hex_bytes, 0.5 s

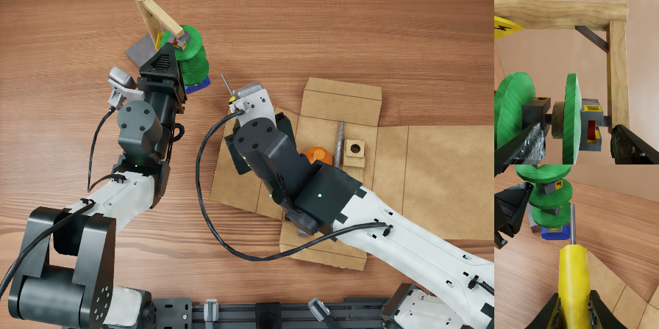R -34 654 300, -36 51 78, 91 0 42, 20. L -171 665 433, 15 1 99, 0 -100 1, 39. Camera 890, -4 95 32, 100 5 0

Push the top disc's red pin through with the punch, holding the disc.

800800800800800800FFF7F67FD8018008008009A3
